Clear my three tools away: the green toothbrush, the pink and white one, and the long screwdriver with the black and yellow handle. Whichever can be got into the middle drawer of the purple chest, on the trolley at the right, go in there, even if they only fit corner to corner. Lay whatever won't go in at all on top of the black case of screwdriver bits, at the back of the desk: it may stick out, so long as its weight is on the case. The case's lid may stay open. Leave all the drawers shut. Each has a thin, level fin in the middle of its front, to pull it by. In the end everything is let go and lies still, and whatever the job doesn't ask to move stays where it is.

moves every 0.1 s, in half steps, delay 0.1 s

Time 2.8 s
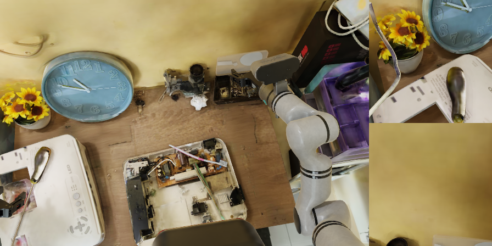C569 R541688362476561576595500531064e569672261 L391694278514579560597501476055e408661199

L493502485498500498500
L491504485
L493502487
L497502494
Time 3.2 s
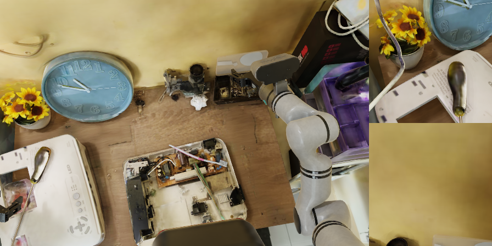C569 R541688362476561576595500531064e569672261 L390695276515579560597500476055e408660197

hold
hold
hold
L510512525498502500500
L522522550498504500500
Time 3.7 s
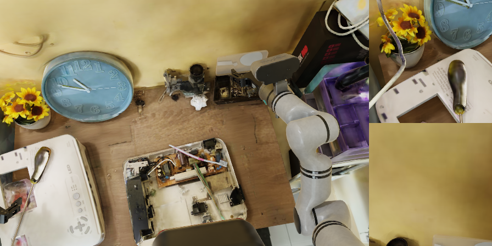C569 R541688362476561576595500531064e569672261 L390696276515580558597500476055e408661199

L520514546
L518516546
L520520550500502500500
L520516544
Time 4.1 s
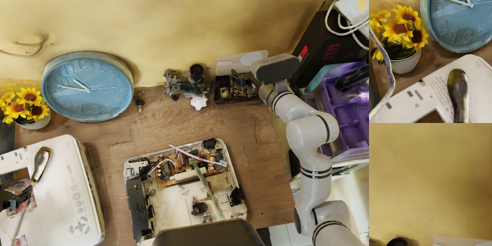C569 R541688362476561576595500531064e569672261 L394700287516580558596500473055e409663205

L511518533502502500500
L510522527
L512520523
L509514517
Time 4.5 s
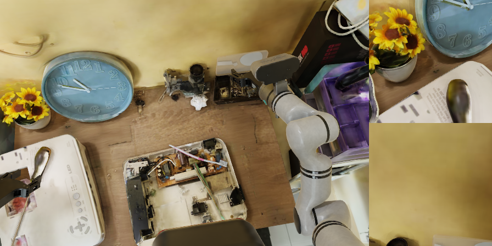C569 R541688362476561576595500531064e569672261 L396704292516580558596500473055e410665208

L503514508
L502514504
L502516502
L500516502
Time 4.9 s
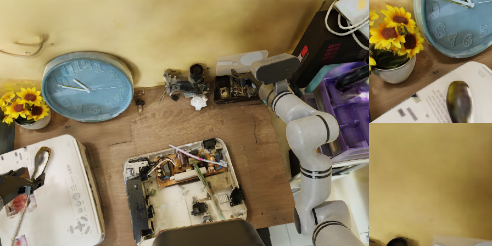C569 R541688362476561576595500531064e569672261 L397707293517579559596500472055e411666209

L500516500
L500516500
L500512498
L500506498
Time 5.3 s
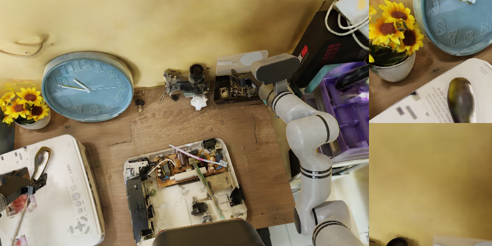C569 R541688362476561576595500531064e569672261 L397709293517579558596500473055e412667208

hold
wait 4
L500504500500502500500
L500506502
L502508502
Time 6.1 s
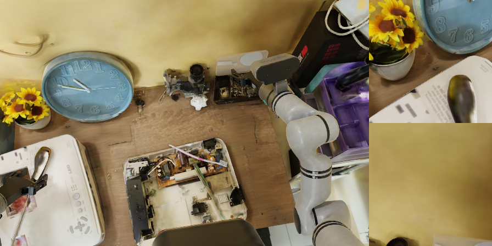C569 R541688362476561576595500531064e569672261 L396710293517580558596500472055e413667208

L502506502
L500508500
L500508500
L500508500
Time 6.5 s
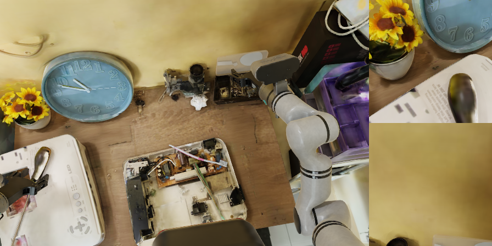C569 R541688362476561576595500531064e569672261 L397712293517579558596500472055e413668208

L500508500
L500508500
L500508500
L500504500500500500460
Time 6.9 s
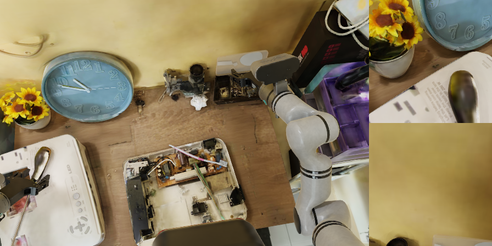C569 R541688362476561576595500531064e569672261 L397713293517579558596500472055e414668208

L500498500500500500460
L502500498498500500460
L504502496498500500475
L504502496498502500476
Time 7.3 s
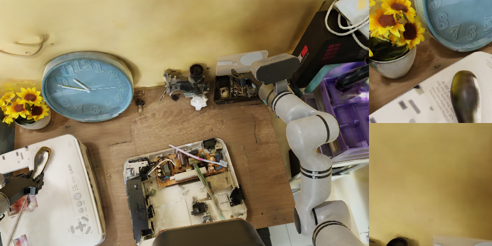C569 R541688362476561576595500531064e569672261 L396713294516579559596501472025e414668208

L504502498498502500476
L504502498
L504502498
L500500500500500500490
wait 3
R491494487503488490500 L500474500
R482488476506476480500 L500450500
R478486472506472476500e556486507 L509438509502504500490
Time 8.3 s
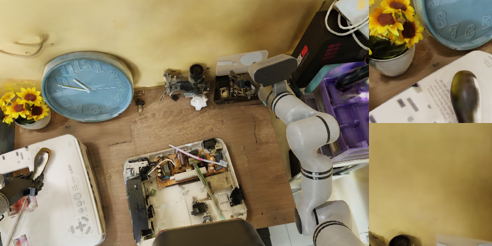C569 R538687360473561575592492539064e572672261 L396709293516580558596500473025e412667209

R482486472506472476500e561480511 L521446512500506500490
R490486475506472476500 L543460518496510498490
R488488475506474476500 L560470523494514495490
R489492483503484484500 L547482518496512496490
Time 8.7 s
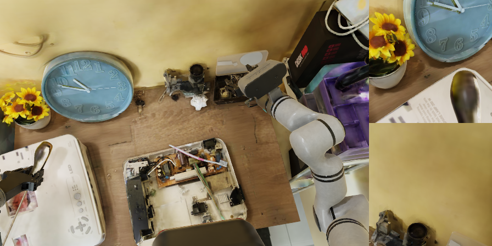C569 R534684354468563571578475557064e581669263 L405701296523582553594496466025e408664214

R487490485503484486500 L545484518496510496490
R484488478506478482500e525482514 L559486519495512493490
R485490483503482486500e523484512 L551486519496512496490
R489490483503482484500 L551484519496510496490
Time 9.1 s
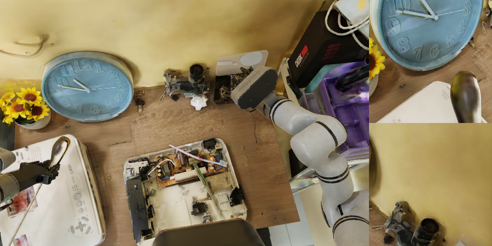C569 R531682350466564569569467565064e584666265 L414699298529583548592491461025e407663220

R484486478506478480500 L562484522495512493490
R485488483505482486500 L552484521496512496490
R487490485505482486500 L553486519496512496490
R484490478504478482500 L563486520495514493490
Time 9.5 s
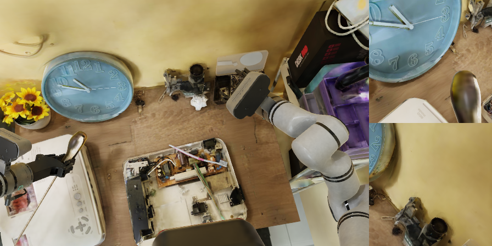C569 R529681346464566566555457572064e586663268 L425698301535584542588486455025e407662228

R485490483503482484500 L553486519497512494490
R487488483505482484500 L553484519495512493490e495482534
R484488478506476482500 L563484520493512493490e496480542
R485488483503482486500 L550484521498510496490
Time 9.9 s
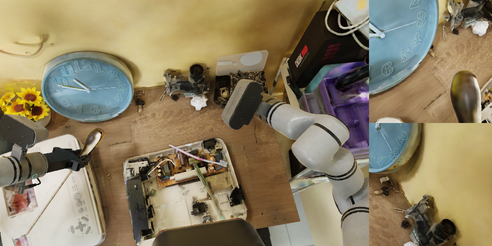C569 R525678342462568563537449578064e588659272 L437696304542584534583479449025e407659236

R487488483503482484500 L553484519497512494490
R482488478506476480500 L565484520493512491490
R485490483505482486500 L555484519497512494490
R487490483505484486500 L555486517497512494490
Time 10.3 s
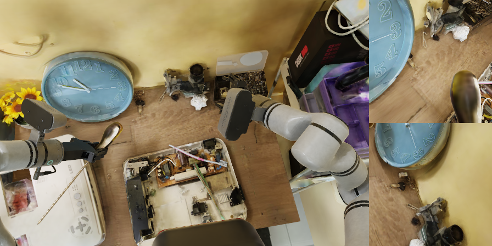C569 R522676338461570560521444580064e588655276 L447693308547584528578474444025e409657244

R484488478506478480500 L565486520493512493490e510476543
R485488483503482484500 L555486517497512494490e505478535
R487488483503482484500 L550482521497510494490
R484488478506476480500 L563484520493512493490
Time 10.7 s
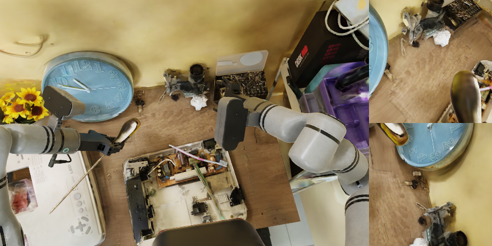C569 R519674334462574556500440580064e587650281 L459692311553583518572467439025e412653253

R485490485505482486500 L557484517497512494490
R485490483505482486500 L557484517497512494490
R484488476506476480500 L565484520495512493490
R485488483503482484500 L557482517497510494490
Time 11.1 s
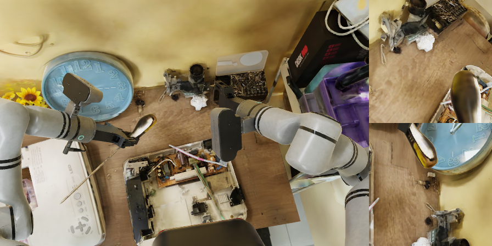C569 R516673330463576553484438577064e585645285 L469690314557582511567462436025e417649260

R487488485503484486500 L555484517497510494490
R487490483505480484500 L555486517495510493490
R487490483505482486500 L557484517497510492490
R493494491503490492500 L533488511499506494490
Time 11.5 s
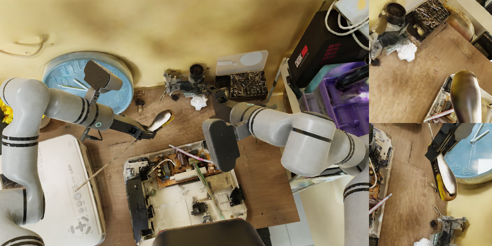C569 R513671327464578551468439572064e583640288 L479688316560580504561457433025e423645266

R493494493503492492500 L527490508498506496490
R495496492501492492500 L529490509498506498490
R493494491503490492500e501476510 L531488511498506496490
R497496494503492494500e503476508 L525490508498504496490
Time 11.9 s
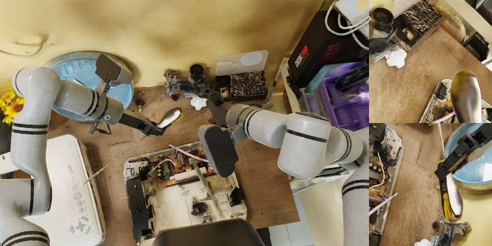C569 R512670325465580549460440569064e581637290 L484687318562578499557454432025e427642270

R496494496502494496500 L521492508
R496496496500494496500 L519492508500504496490
R496498496501494494500 L518492506
R496498496503496494500 L520490506498502498490
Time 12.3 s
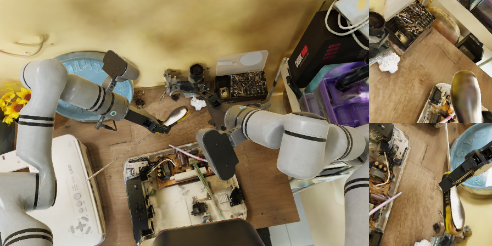C569 R511669324465580549456440567064e581635291 L487686318563578497555453431025e429640272

R496496496502496496500 L520492506
R498496498e504486502 L512492505
Re506488503 L506494505
L504496504
